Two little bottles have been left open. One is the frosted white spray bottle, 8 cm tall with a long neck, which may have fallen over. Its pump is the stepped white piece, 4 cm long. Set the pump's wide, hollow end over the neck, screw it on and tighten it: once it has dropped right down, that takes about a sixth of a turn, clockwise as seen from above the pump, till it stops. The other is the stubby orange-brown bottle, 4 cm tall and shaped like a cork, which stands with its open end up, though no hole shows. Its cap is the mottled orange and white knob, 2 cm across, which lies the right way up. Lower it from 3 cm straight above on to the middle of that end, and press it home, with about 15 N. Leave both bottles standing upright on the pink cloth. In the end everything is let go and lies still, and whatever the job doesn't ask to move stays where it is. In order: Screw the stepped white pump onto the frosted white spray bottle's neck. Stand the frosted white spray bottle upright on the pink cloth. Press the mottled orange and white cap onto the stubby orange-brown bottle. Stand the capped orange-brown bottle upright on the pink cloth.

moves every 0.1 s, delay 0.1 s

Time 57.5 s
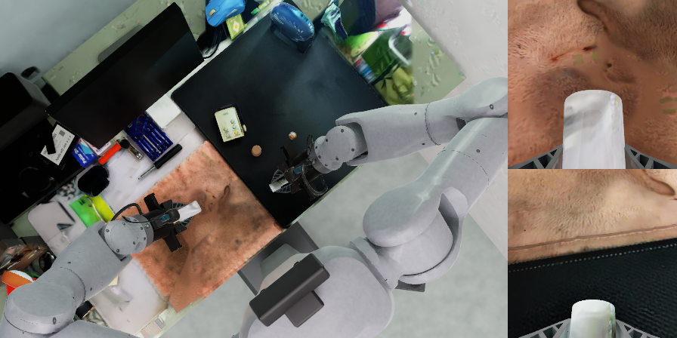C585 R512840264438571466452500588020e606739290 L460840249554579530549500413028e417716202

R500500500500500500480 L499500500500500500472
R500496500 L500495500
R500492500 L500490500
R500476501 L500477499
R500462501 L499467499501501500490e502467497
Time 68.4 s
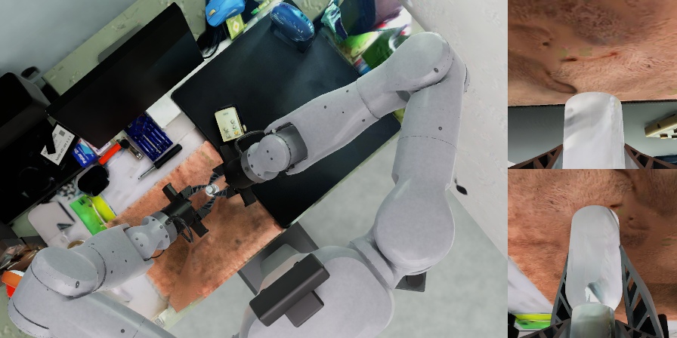C585 R475819261435572476538503408020e575733307 L477828263559560554434498575028e424714216

R501501497499530500490 L505500496499488499490e500502500
R502501497499531500490 L505500495499488498490e501504502
R502502496498531500490 L506501494499488498490
R502502495498528500490 L506502493499489499490
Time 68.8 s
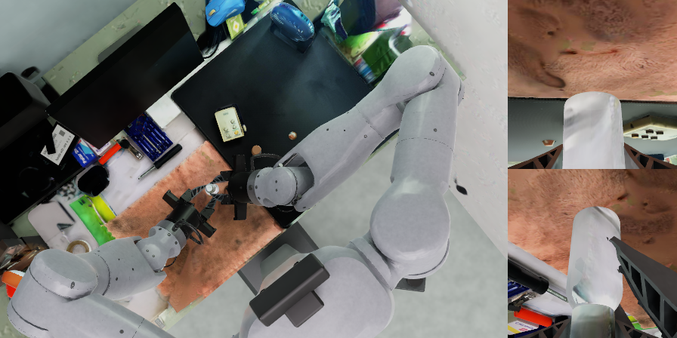C585 R475819262431572507492503400021e574743303 L477828264548559565421498561028e423716215

R501502496499526500490 L505502494498490499490
R500502496499517500490 L504502495498494499490
R499502496499509500490 L503502495499497499490e504501507
R499501498499504500490 L502501496
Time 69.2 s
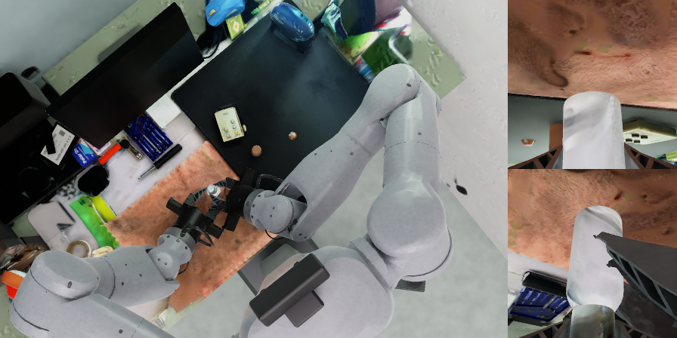C585 R475819261435572525466503406020e569753300 L477828263541559569414499551028e423717215

R499501498 L503501496
L503501497
L503501498
L503500498
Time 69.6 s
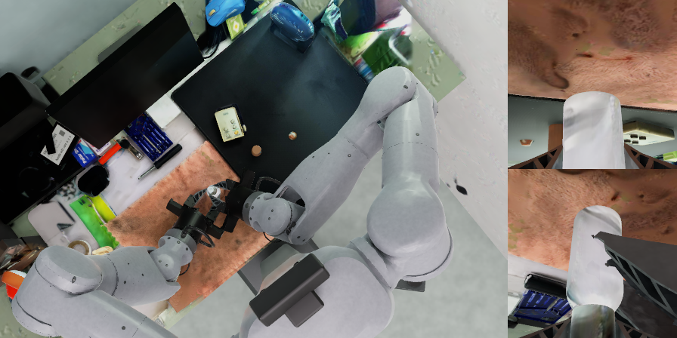C585 R475819261435572525465502406020e568754299 L477828263541559569414499551028e424717217

L502500498
L503500498
L503500498
L503500498
L503500498
L503500497
L503500497
L503500498
R500500500500500500516 L503500498
R500500500500500500516 L503500498
R500500501501500500513 L503501498
L499502499
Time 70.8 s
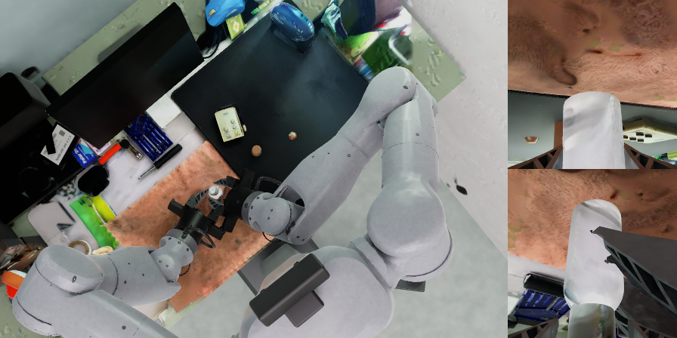C585 R475819261435572525465502406034e568754299 L478828262542559569414500552028e424717217

L498502499
L498502500
L498502500
R504498499500497499500 L498502499499501501490
R506495499500495499500 L498503499499503501490
R513486501500490499500 L497507500499507502490
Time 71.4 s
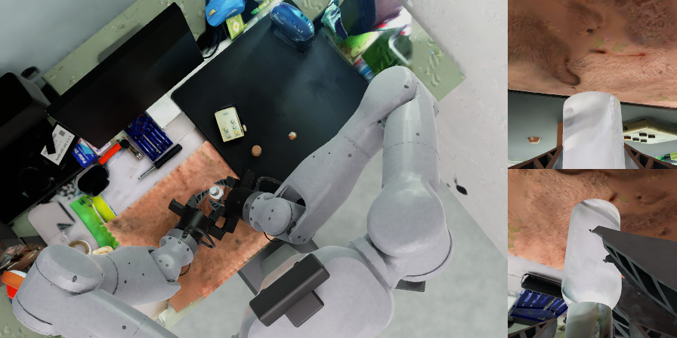C585 R476819260435572523469502405035e571751300 L479828262544559568416501554028e425717218

R519480501500484499500 L496510500498511502490
R523476504500483500500 L496511500498513502490
R523476506501483501500 L495511501499513502490
R517483507501489501500 L495510500500510502490
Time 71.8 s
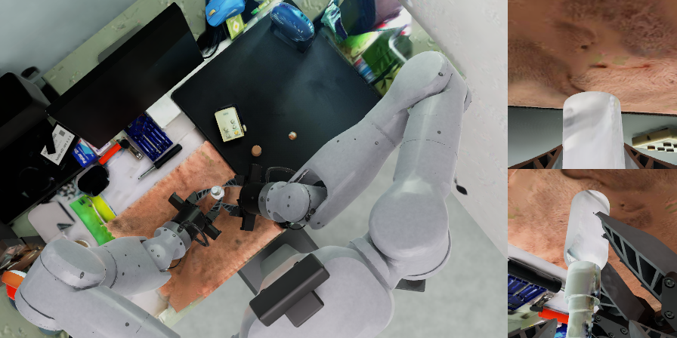C585 R483810258431572504496501400035e582741302 L479831262555561558427501568028e426717220

R511490508501495500500 L495509500500507501490
R505495504 L497507498499503501490
R501498503 L497506498
R500499500 L497504498e509501511
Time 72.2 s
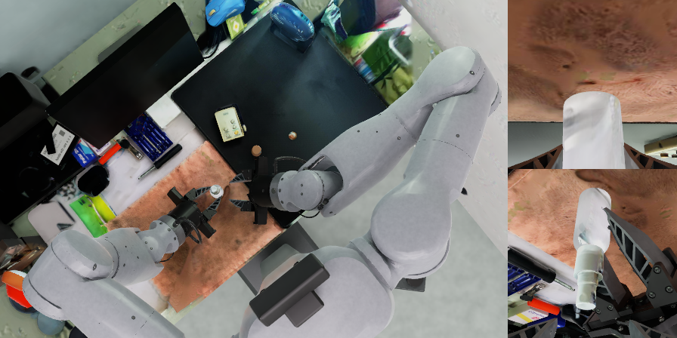C585 R486808260431572501500502400035e589734302 L479833262558561554431501573028e429717223

L497503498e508501510
L497503498
L496502500
L496502500
